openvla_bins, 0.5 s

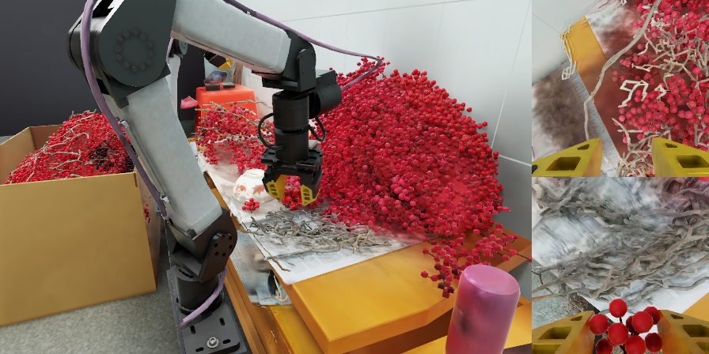R 50 37 629, 7 87 50, 94 12 -33, 38. L -123 -370 1132, 59 66 47, -11 64 -76, 30. Camera 368, -1 -93 -37

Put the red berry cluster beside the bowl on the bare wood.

155 148 81 128 162 142 60 128 129 129 128 126 128 80
